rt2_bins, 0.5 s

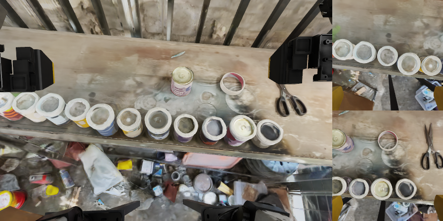R 272 -258 322, 49 -2 -87, -2 -100 1, 94. L 273 252 312, 45 -2 -89, 0 -100 2, 94. Camera 78 3 584, 41 -3 -91, -3 -100 2

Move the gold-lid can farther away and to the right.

0 145 155 99 128 129 129 0 128 128 128 128 128 128 0
